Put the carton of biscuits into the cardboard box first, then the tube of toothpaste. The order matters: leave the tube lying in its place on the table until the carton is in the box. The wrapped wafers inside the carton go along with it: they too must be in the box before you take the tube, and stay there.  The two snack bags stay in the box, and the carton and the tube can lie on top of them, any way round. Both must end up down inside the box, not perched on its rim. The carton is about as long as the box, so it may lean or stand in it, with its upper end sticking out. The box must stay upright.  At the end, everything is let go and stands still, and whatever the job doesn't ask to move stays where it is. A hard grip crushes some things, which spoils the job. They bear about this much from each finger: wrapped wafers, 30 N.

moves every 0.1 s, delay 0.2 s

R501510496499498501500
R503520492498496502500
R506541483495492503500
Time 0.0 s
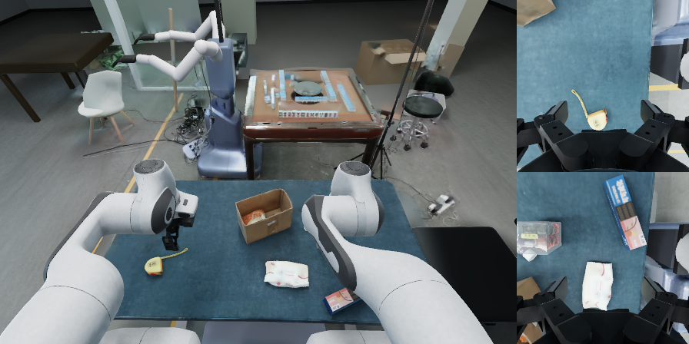C545 R559695356502600497500497400085e556607240 L431690358497600500496500400085e432608239

R508559476493489504500
R510575469491486505500
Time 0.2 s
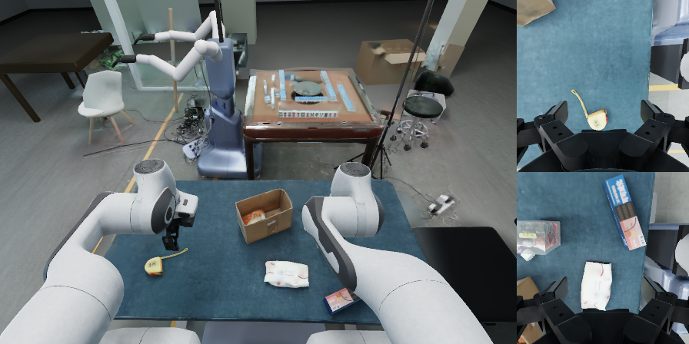C545 R559698354501600496503495400085e557606240 L431690358497600500496500400085e432608239

R511585466489484506500
R513590464488483505500
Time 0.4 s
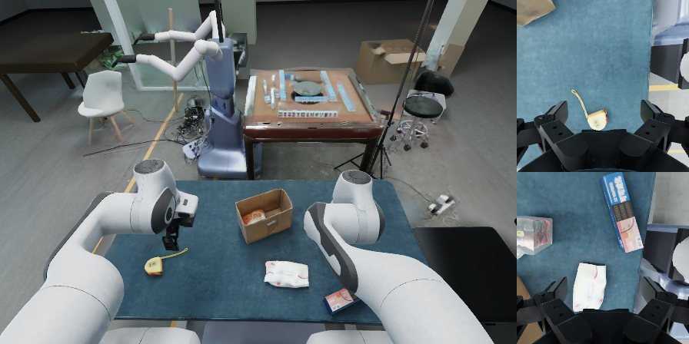C545 R561707350499600492508492401085e557606241 L431690358497600500496500400085e432608239

R513591463488482505500
R512584466488483504500
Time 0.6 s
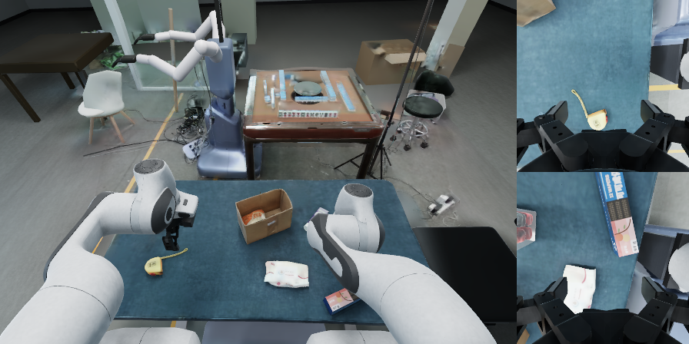C545 R563722344496599486518487403085e559604247 L431690358497600500496500400085e432608239

R511576469488484503500
R509558477490487502500
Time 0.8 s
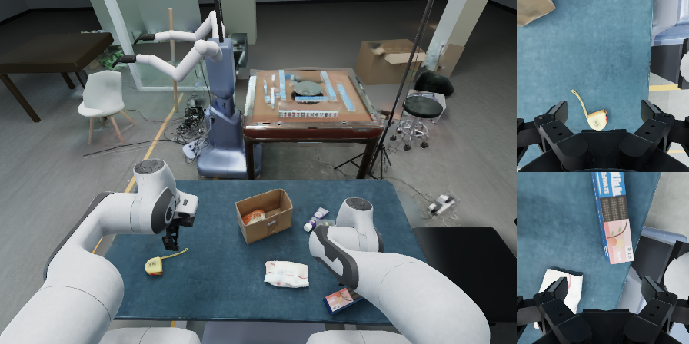C545 R564731339495598482525484404085e559602253 L431690358497600500496500400085e432608239

R507544483492490501500
R505528491495493500500
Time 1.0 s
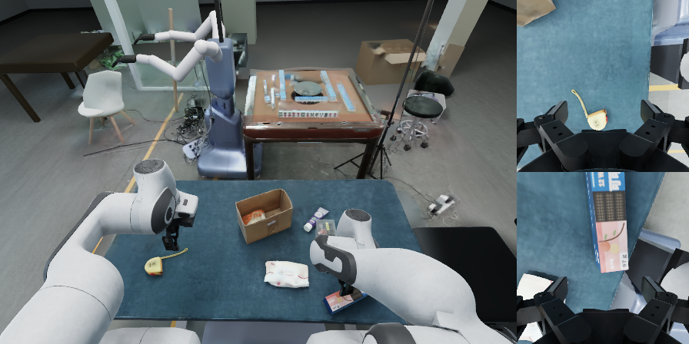C545 R565741335494597477531480407085e560600261 L431690358497600500496500400085e432608239

R503516496497495500500
R502509498498497500500
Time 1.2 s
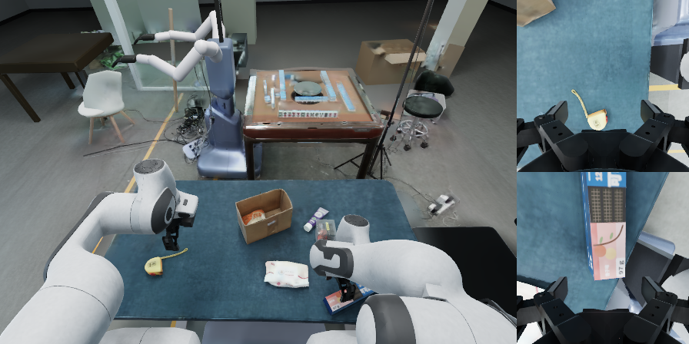C545 R566746333495596474534477409085e560599268 L431690358497600500496500400085e432608239

R502505500
R502504500
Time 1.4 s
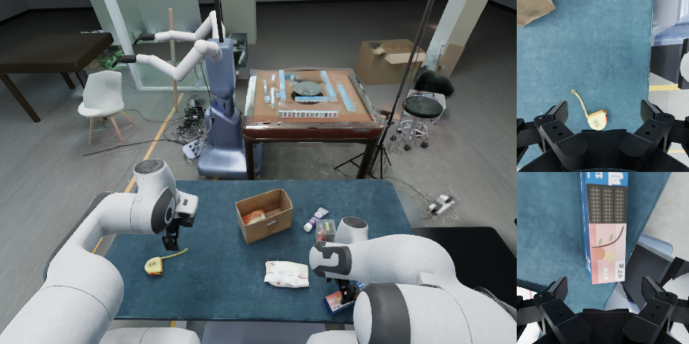C545 R566747333495596473535476409085e560599269 L431690358497600500496500400085e432608239

R502504500
R502503500
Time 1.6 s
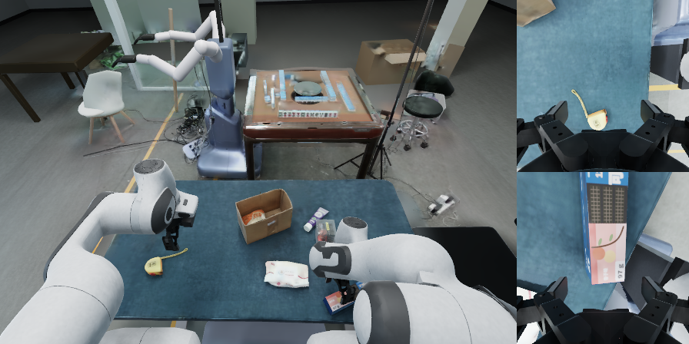C545 R566747333495596473535477409085e561599270 L431690358497600500496500400085e432608239

R502503500
R501502501
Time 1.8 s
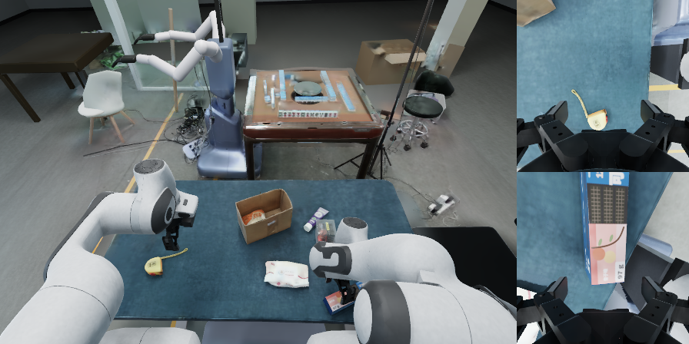C545 R566747333495596473536476410085e561599270 L431690358497600500496500400085e432608239

hold
hold
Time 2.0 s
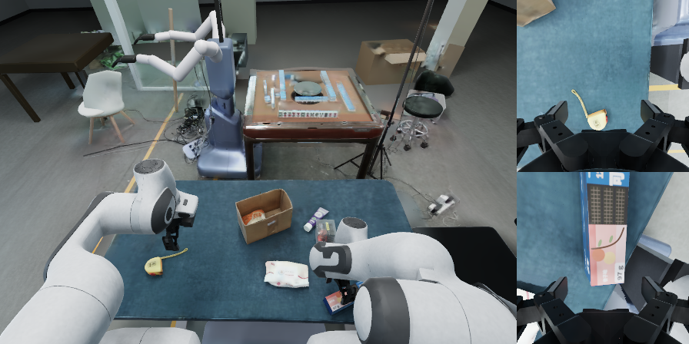C545 R566747333495596472536476410085e561599271 L431690358497600500496500400085e432608239

hold
hold
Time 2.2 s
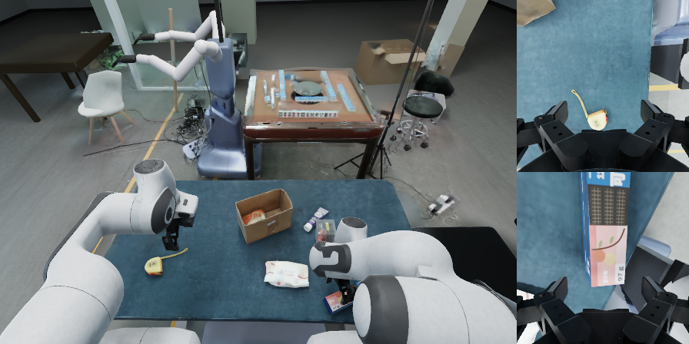C545 R566748333495596472537475410085e561599272 L431690358497600500496500400085e432608239

hold
hold
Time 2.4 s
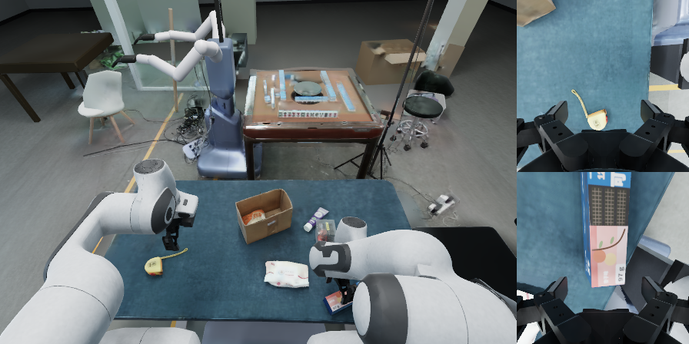C545 R566748333496596472536476410085e561599273 L431690358497600500496500400085e432608239

R499507497
R499515494
R498526490500499500500
R497535485
R497536484
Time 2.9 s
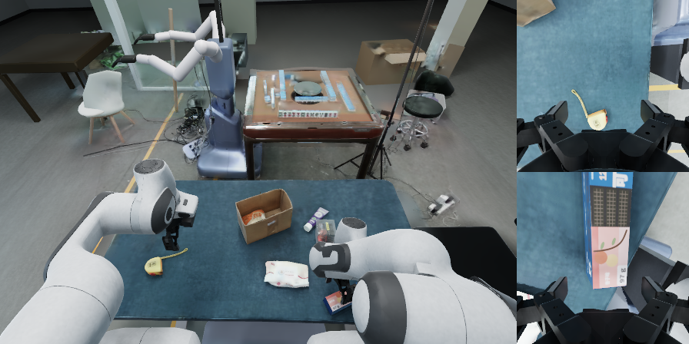C545 R566750333496596473537476410085e561599275 L431690358497600500496500400085e432608239

R497534485
R498528488
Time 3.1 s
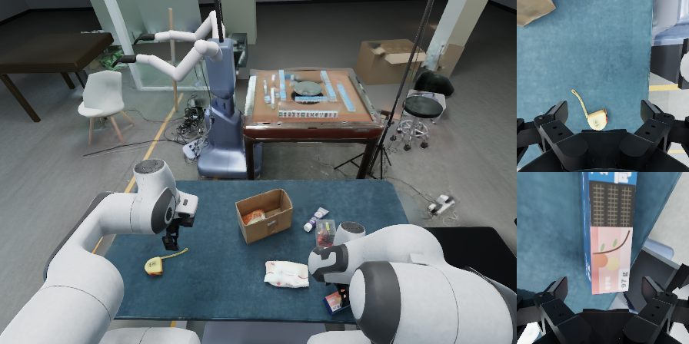C545 R566755331496596473538476410085e561599280 L431690358497600500496500400085e432608239

R498524491
R498516494
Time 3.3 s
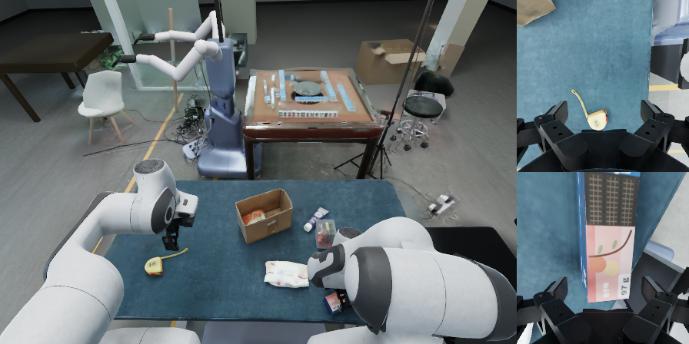C545 R566759329497596473538476411085e561600286 L431690358497600500496500400085e432608239

R497510495
R497505497500501501460
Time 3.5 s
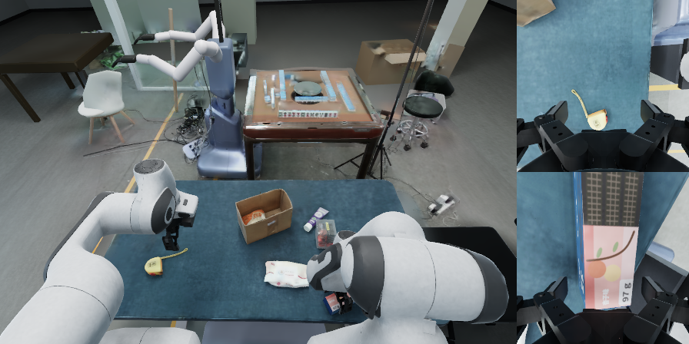C545 R566762328497596472538475411085e560601291 L431690358497600500496500400085e432608239

R497502499501501501460
R497500499501501501460
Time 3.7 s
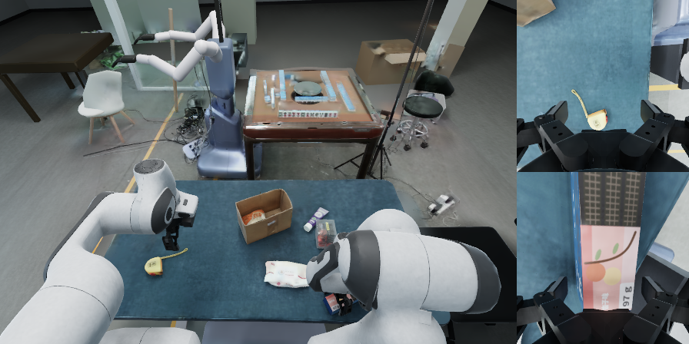C545 R566763328497596472538475411081e560601292 L431690358497600500496500400085e432608239

R497500499501501501460
R498500498500501501460
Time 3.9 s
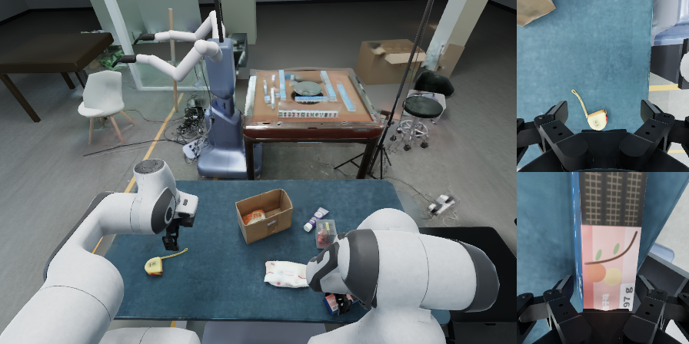C545 R566763329497596472538476411060e560601292 L431690358497600500496500400085e432608239

R498501496500501501460
R498501496500501500460
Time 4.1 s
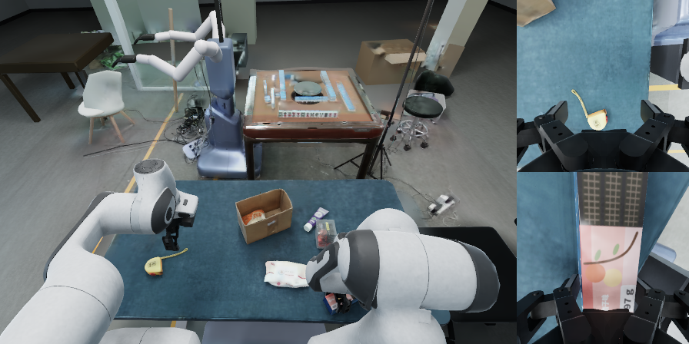C545 R566763329497596473538476411057e560601292 L431690358497600500496500400085e432608239

R499501496499500500460
R499501496
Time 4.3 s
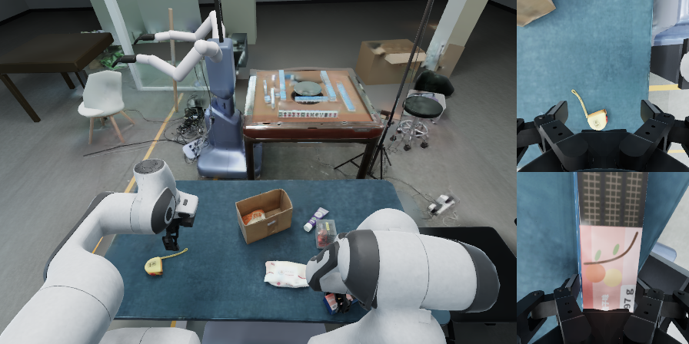C545 R566763329496596473538476411057e560601292 L431690358497600500496500400085e432608239

R499501496
R499501496
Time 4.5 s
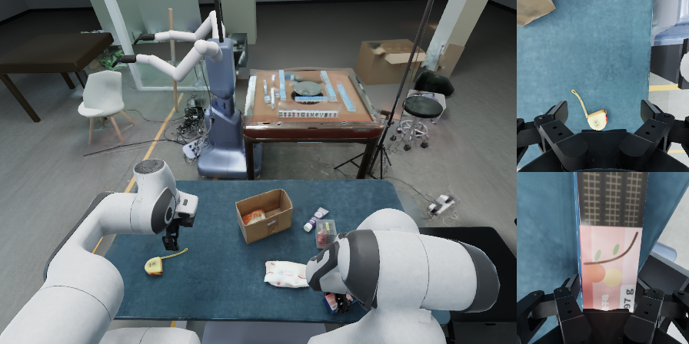C545 R566763329496596473538476411057e560601292 L431690358497600500496500400085e432608239

R499501496
R499501496
R499501496
R499501496
R499501496
R499501496
R499501496
R499501496
R499501496
R499501496
R499501496
R499501496
R499501496
R499501496
R499489496
R499478496
R497455498
R497434504501501500490
R487418520503501502490
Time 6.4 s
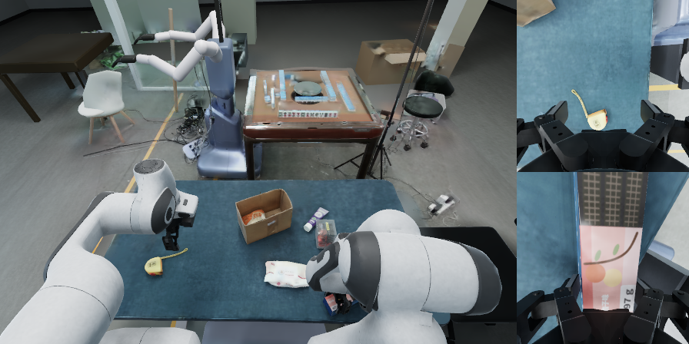C545 R565761326495595470539474412057e561600287 L431690358497600500496500400085e432608239

R478410534505502504490
R465415547505502507490
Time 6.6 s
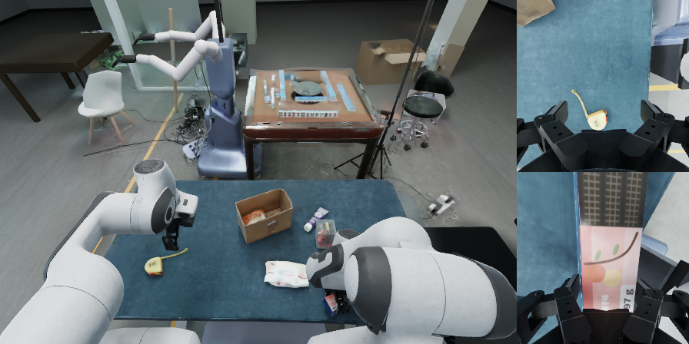C545 R563753327494594468539473412057e561599276 L431690358497600500496500400085e432608239

R453424555504502509490
R447434558502502510490
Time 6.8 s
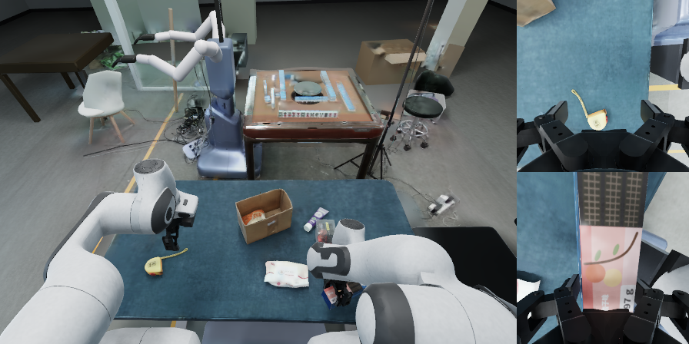C545 R559741332490595471540477411057e562600265 L431690358497600500496500400085e432608239

R446441560500502510490
R446444561499502510490
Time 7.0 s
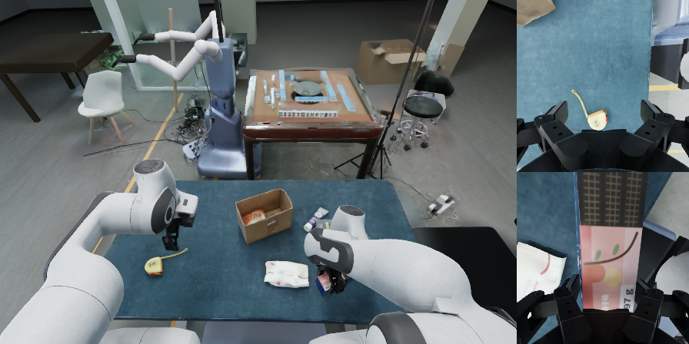C545 R551732340484595473540482410057e563600261 L431690358497600500496500400085e432608239

R447446563498502511490
R447447564497502511490
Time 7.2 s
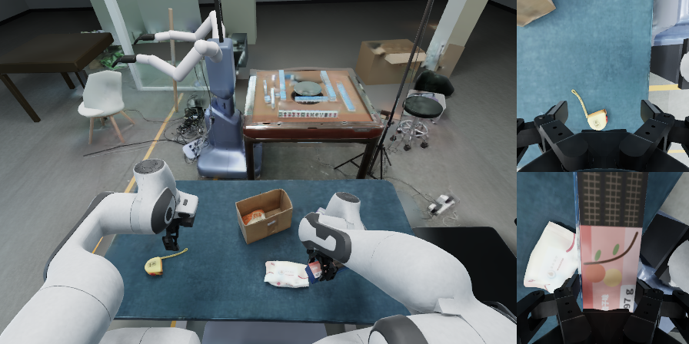C545 R543724348477594475541486410057e563600263 L431690358497600500496500400085e432608239

R447448565497502511490
R446450567497501510490
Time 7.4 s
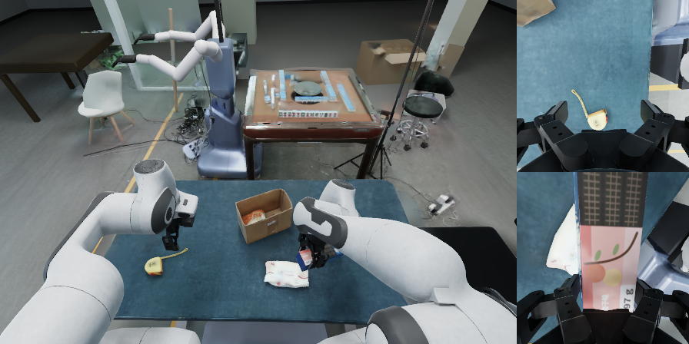C545 R534717356471592475541489409057e563599268 L431690358497600500496500400085e432608239

R445452568497501511490
R443456570497501511490
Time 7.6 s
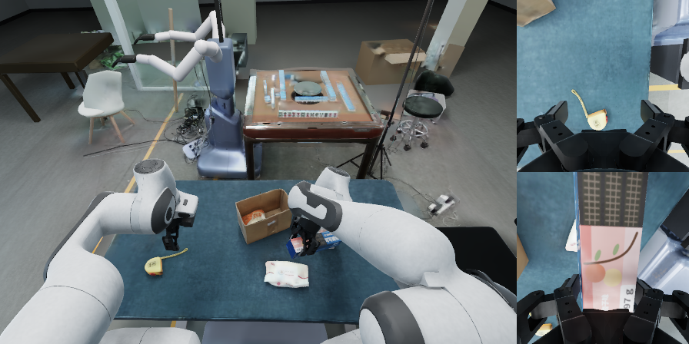C545 R526711364464590476540491409057e561599273 L431690358497600500496500400085e432608239

R442458571497502511490
R441462572497501511490
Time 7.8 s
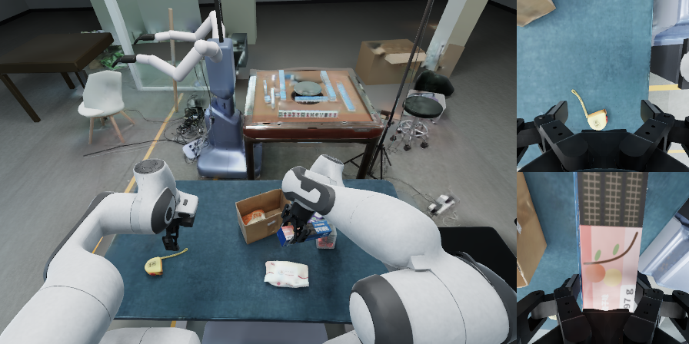C545 R517705373458588476540494409057e559599280 L431690358497600500496500400085e432608239

R440465573497501511490
R440468574497502511490
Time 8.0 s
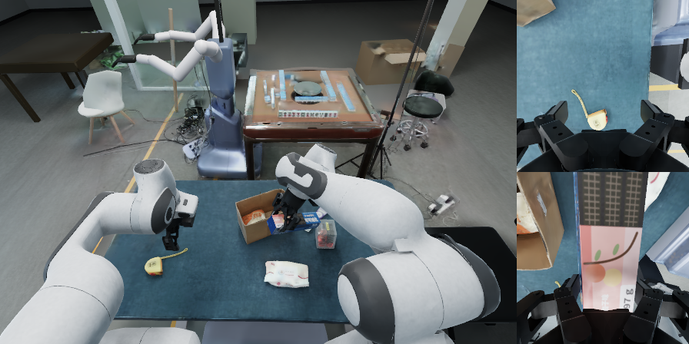C545 R506699384451584476539496408057e555601290 L431690358497600500496500400085e432608239

R441470574497502511490
R449473566497502509490
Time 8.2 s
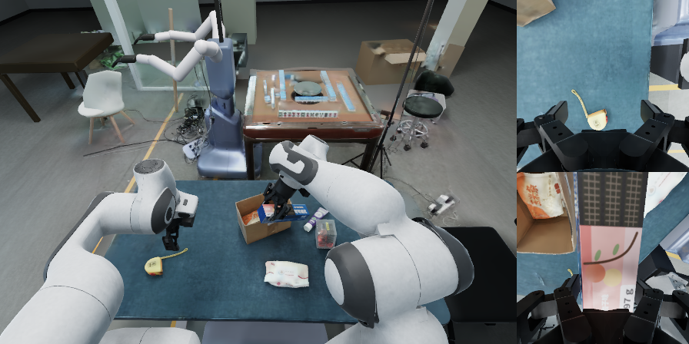C545 R499697391447581476539498408057e552602296 L431690358497600500496500400085e432608239

R456475558497501508490
R470478544498500505490
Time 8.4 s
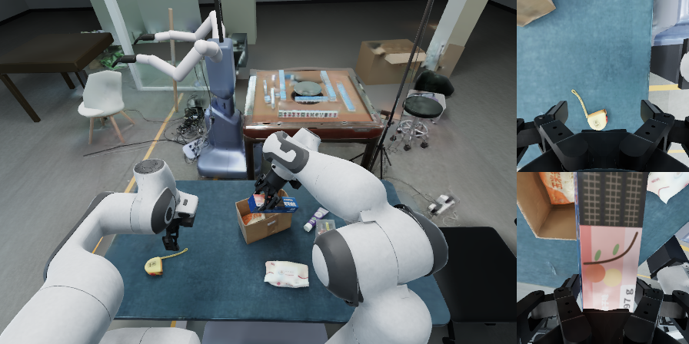C545 R491694401442578476537500407057e549605304 L431690358497600500496500400085e432608239

R481479533498500504490
R492480522
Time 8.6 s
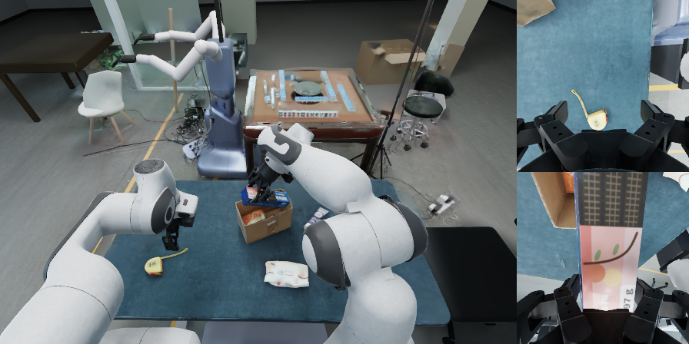C545 R485694407439576476537500407057e546608310 L431690358497600500496500400085e432608239

R498480515
R502481510
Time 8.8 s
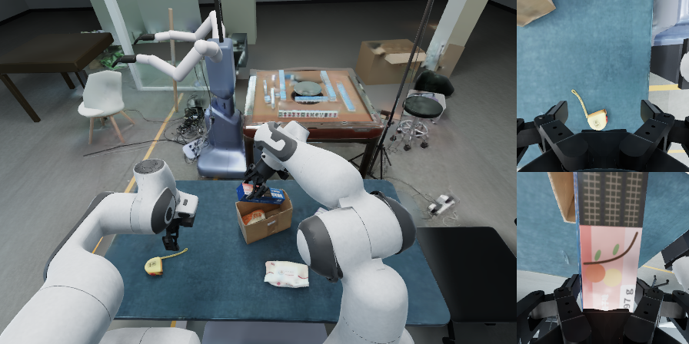C545 R482693410438575475537500407057e545610313 L431690358497600500496500400085e432608239

R503481508
R504481507
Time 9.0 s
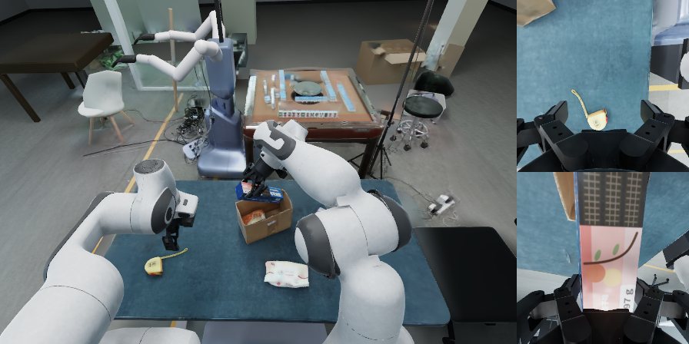C545 R482693411438574475537500407057e545610314 L431690358497600500496500400085e432608239

R504481507
R504484507
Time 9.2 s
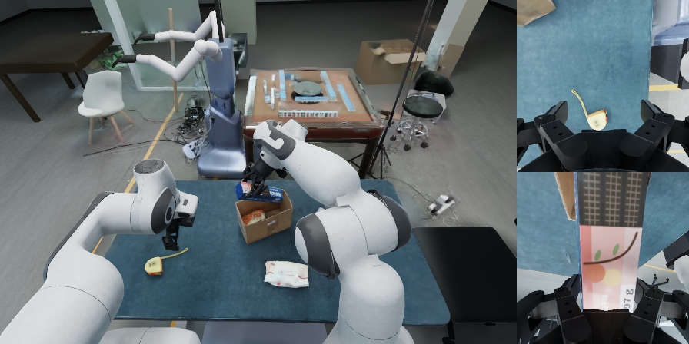C545 R482693411438574475537500407057e545610314 L431690358497600500496500400085e432608239

R503489505
R502496502
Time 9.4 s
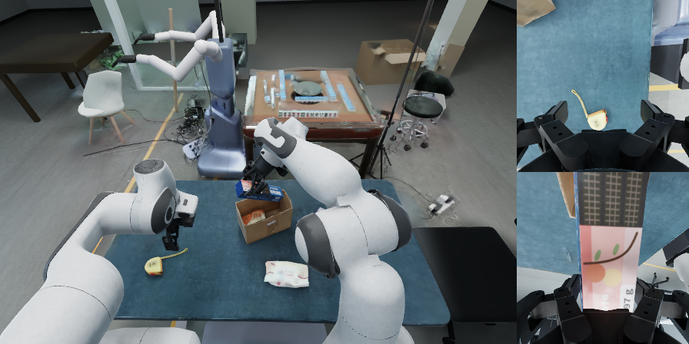C545 R482690412437574475537500407057e545610314 L431690358497600500496500400085e432608239

hold
R499504499
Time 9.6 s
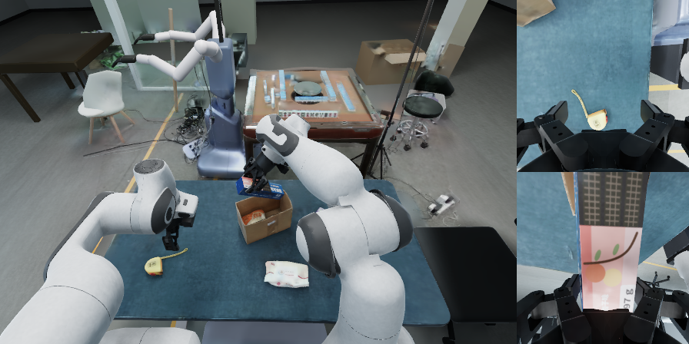C545 R483688413437574475537500407057e545610314 L431690358497600500496500400085e432608239

R500504499
R501503499
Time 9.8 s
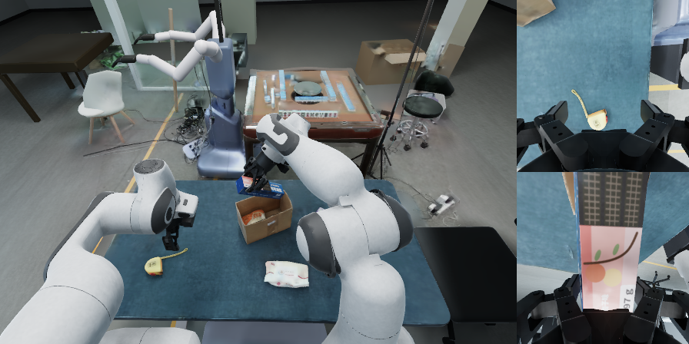C545 R483688413437573475537500407057e545611315 L431690358497600500496500400085e432608239

hold
hold
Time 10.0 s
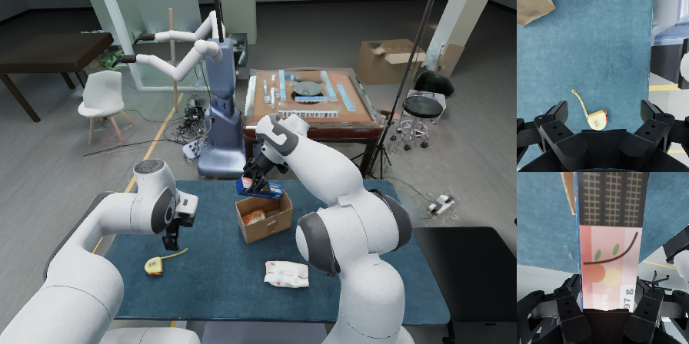C545 R482689412437573474537499407057e545611315 L431690358497600500496500400085e432608239

hold
hold
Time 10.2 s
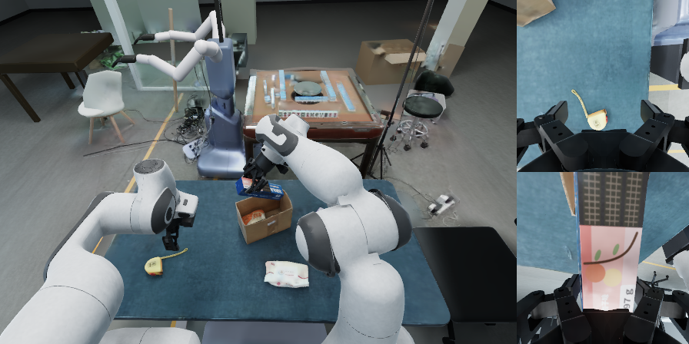C545 R483689412438574474537499407057e545611315 L431690358497600500496500400085e432608239

hold
hold
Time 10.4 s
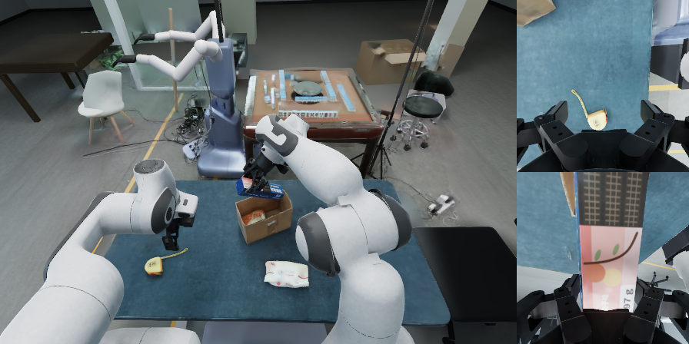C545 R483689413438574474537499407057e545611315 L431690358497600500496500400085e432608239

R502510501
R503520501
R505541502
R507559502
R508572502
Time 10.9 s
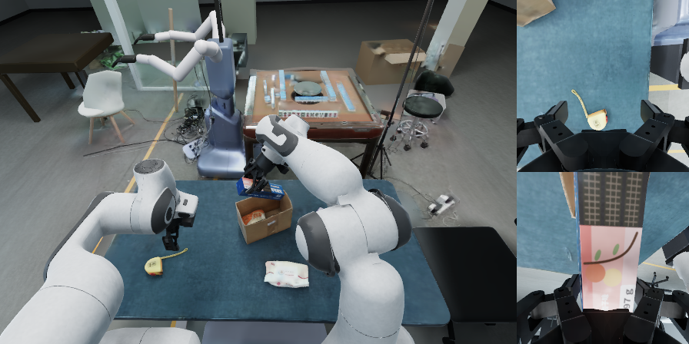C545 R484691413438574475537499407057e545611316 L431690358497600500496500400085e432608239

R508577502
R505573502502500502490
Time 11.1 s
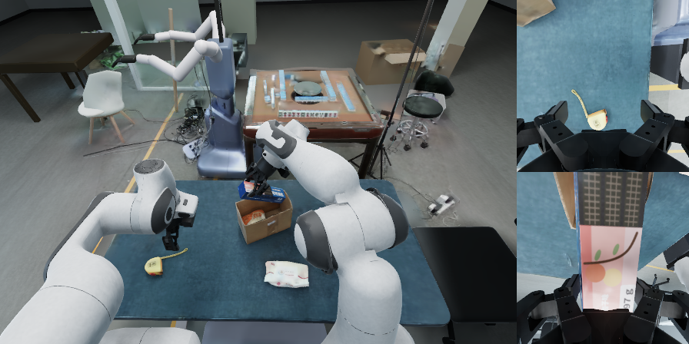C545 R485701413439575474537498407057e544613318 L431690358497600500496500400085e432608239

R502567502502501503490
R499556502502501503490
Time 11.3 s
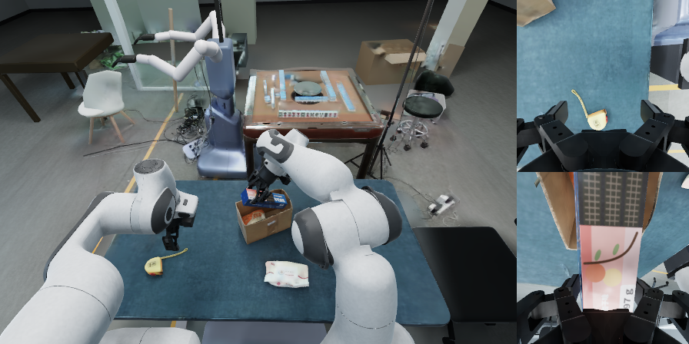C545 R487713413440576474537497407057e544616322 L431690358497600500496500400085e432608239

R498547501502501503490
R498536501502500503490
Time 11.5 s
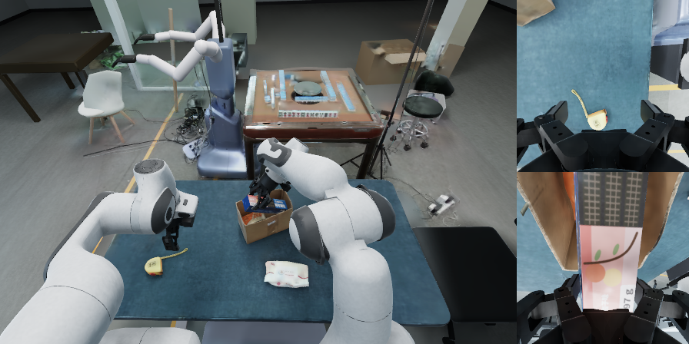C545 R487724414440576474537497407057e543619326 L431690358497600500496500400085e432608239

R498528501502500503490
R497517501502501503490
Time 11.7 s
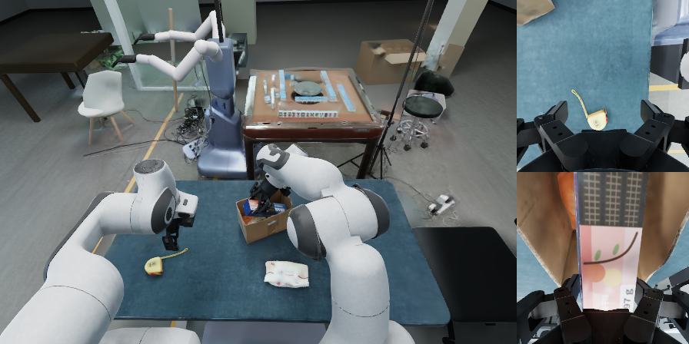C545 R487728414440576474537497407057e542620327 L431690358497600500496500400085e432608239

R497510502502501503490
R497505501502501503490
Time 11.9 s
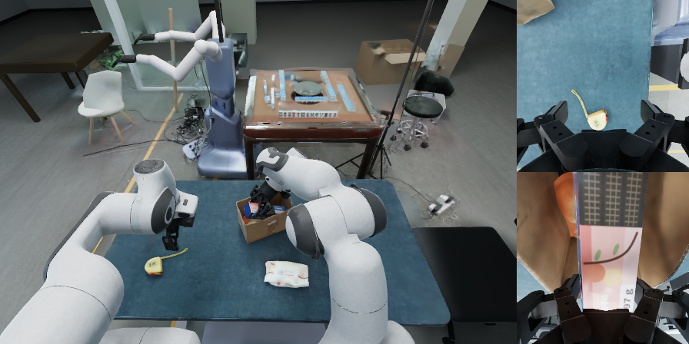C545 R488731413440576474537497407057e542621328 L431690358497600500496500400085e432608239

R497502501502501503490
R498502501502500503490
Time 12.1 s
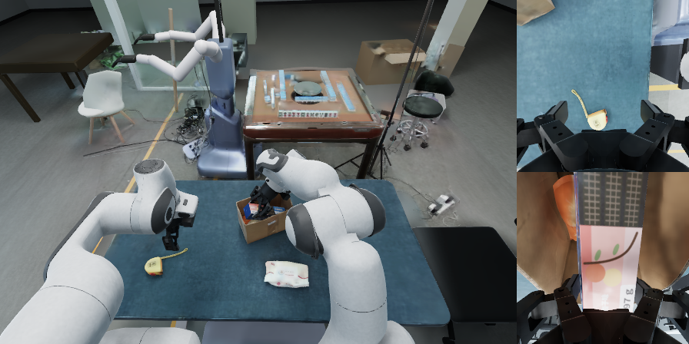C545 R487732414440575474537497407057e542622329 L431690358497600500496500400085e432608239

R498502501502500503490
R499503500
